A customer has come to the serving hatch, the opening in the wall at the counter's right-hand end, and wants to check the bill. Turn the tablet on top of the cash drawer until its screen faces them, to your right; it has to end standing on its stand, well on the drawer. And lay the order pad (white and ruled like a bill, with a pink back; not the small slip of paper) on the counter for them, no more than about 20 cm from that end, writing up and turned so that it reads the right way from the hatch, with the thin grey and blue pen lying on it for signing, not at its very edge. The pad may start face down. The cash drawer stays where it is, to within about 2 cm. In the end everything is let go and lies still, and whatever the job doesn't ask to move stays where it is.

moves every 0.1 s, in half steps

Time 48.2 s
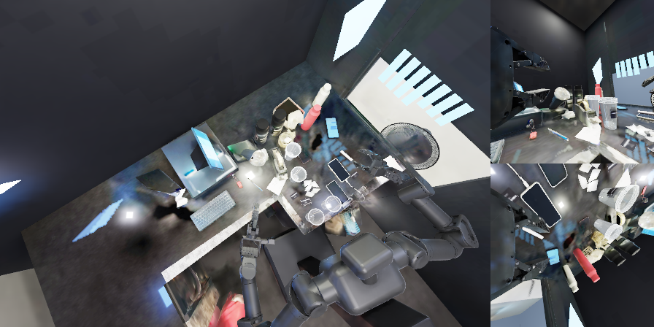C573 R661785347452560564523439575067e739747235 L516776274514485598495599516050e522764131

R356478512490506518490e476486620
R356474510492504518493
R362474504494500516491
R422480507498502508494
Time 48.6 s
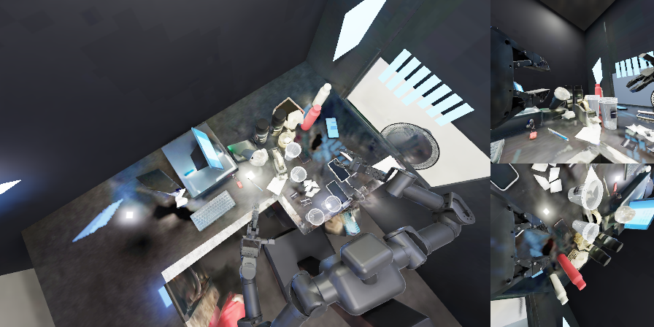C573 R633783347447559561533449579057e733740258 L516776274514485598495599516050e522764131

R462486515498508504500
R444488505496504506500
R392482494494502514495e413638561
R352472488494502520495e377646576
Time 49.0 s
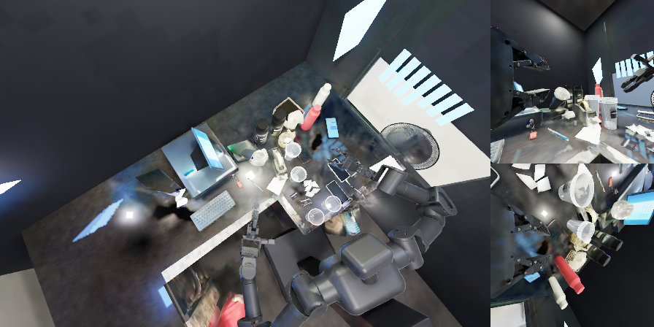C573 R621783348448560560539454580053e722751267 L516776274514485598495599516050e522764131

R340472477492502522493
R352476476490502520495
R357484466490502518494
R361490462490502516500
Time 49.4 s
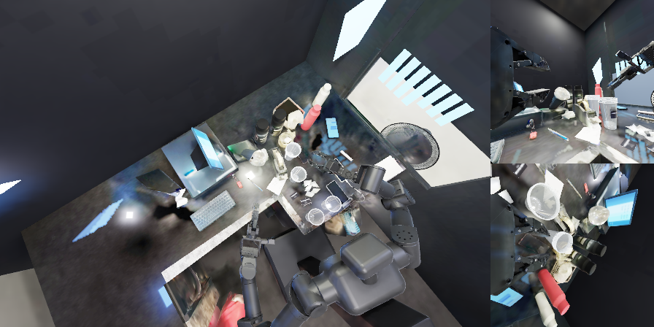C573 R593781342442557558547465581046e694769278 L516776274514485598495599516050e522764131

R359496452488500514500
R363498448486500514500
R361500442486498514500e374522494
R367502444486500512500
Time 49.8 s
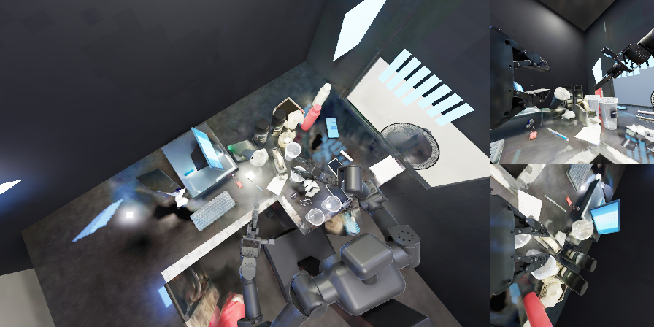C573 R566781333438557554550476583045e666777277 L516776274514485598495599516050e522764131

R367502442486500512494
R365504440486500512494
R371510444488500512494
R375516442488500510500e432488485
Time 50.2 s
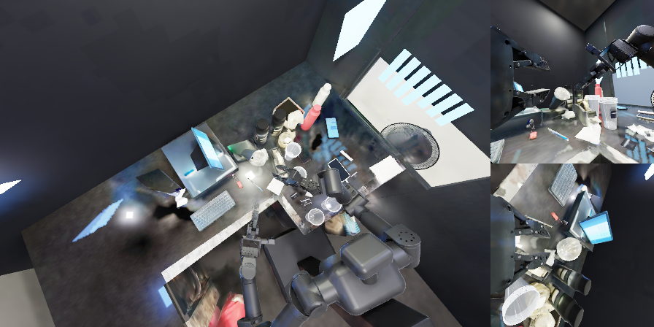C573 R540783321433556549552489585039e646779272 L516776274514485598495599516050e522764131

R393540448488502506500e462482501
R409558459488504504500
R429590465490506500500
R441608467492506498500
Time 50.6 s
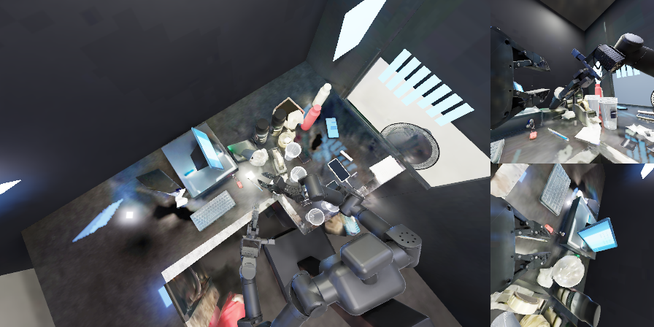C573 R522795313433558546555497583038e641776272 L516776274514485598495599516050e522764131

R456616471492506494500
R466606475492506494500e488484510
R478576488496506496500
R488552496
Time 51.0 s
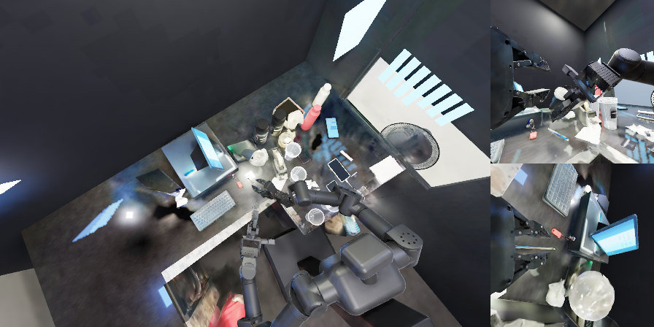C573 R516814309436561546558500581038e639774272 L516776274514485598495599516050e522764131

R494524500
R498508500
hold
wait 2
R500524504498502500493
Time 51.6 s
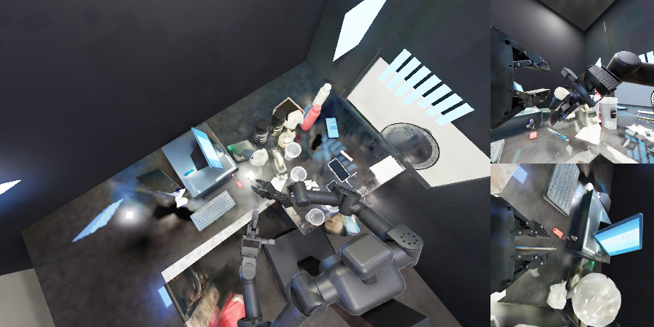C573 R515816309436562546559500581037e638774273 L516776274514485598495599516050e522764131

R500550506498502500493
R502556504500502500492
R504550500500502500495
R502536496
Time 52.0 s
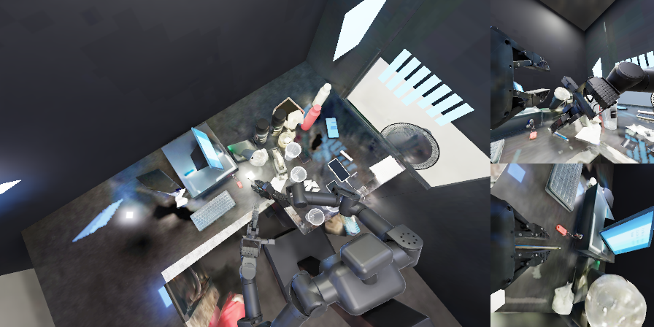C573 R515825310436561547560501580029e638775272 L516776274514485598495599516050e522764131

R502528496
R500514498500500498471
R500504500500500498471e498494506
R500500500500500500480
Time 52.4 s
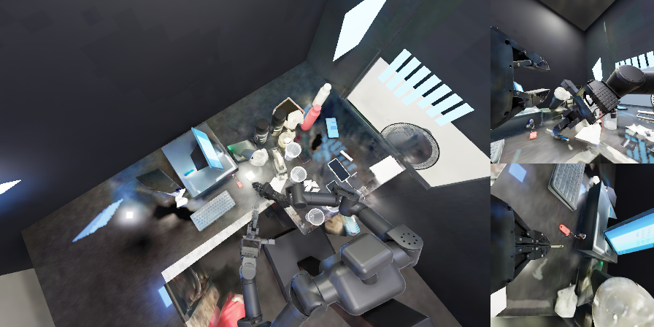C573 R515828310437562547560501580006e638774272 L516776274514485598495599516050e522764131

R500500500500500500495
R502502500500500500495
R502502500500500500495
R502458500
R502412502
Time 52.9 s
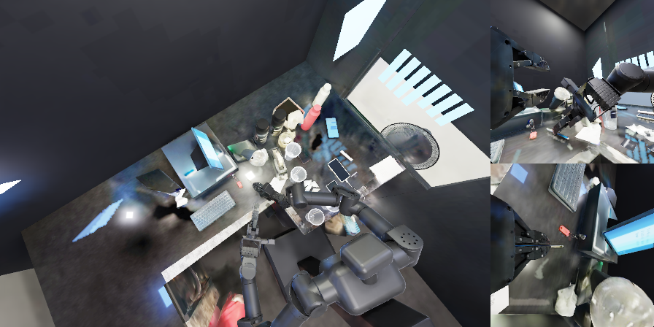C573 R516823309437563546560501580006e638774273 L516776274514485598495599516050e522764131

R496424508
R498468508
R506502502
R504502502
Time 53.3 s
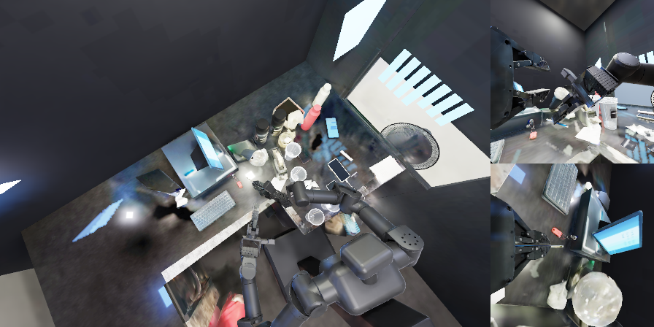C573 R515816309436561547560501580006e638772275 L516776274514485598495599516050e522764131

R504504502
R504504502
R504502502
R504502502
R504504502
R502504502
R502502502
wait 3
R508480504
R516460508502498502495
R524420520504496504494
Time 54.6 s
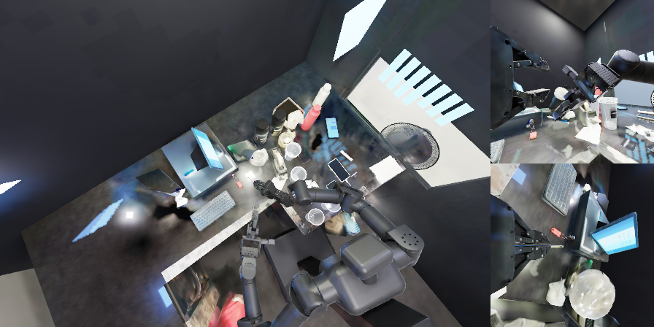C573 R517811310436561546559501581006e641770277 L516776274514485598495599516050e522764131

R534398527506498504494
R541378535506500508494
R551382535504500506494e547462545
R571404545504504504494e559468539
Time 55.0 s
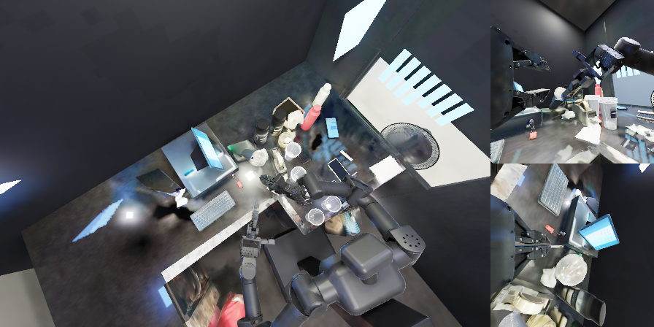C573 R526790315434558547558501581006e649765284 L516776274514485598495599516050e522764131

R583420549506508504494
R605454552504514502495
R617474552502518502494
R629494554500520500494
